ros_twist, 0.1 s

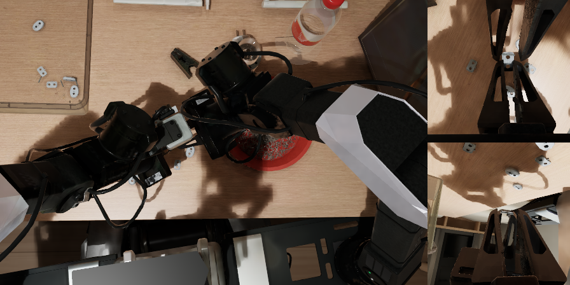R 242 -38 80, -13 66 -74, -92 -36 -15, 17. L 236 -17 79, 20 -56 -80, -94 -34 0, 8. Camera 149 -19 850, 10 -9 -99, -14 -99 8

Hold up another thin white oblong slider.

right_twist: {linear: {x: 0.004, y: -0.020, z: 0.016}, angular: {x: 0.00, y: 0.00, z: 0.00}}
right_gripper: {position: 0.016}
left_twist: {linear: {x: -0.003, y: 0.021, z: 0.005}, angular: {x: 0.05, y: 0.01, z: -0.06}}
left_gripper: {position: 0.003}
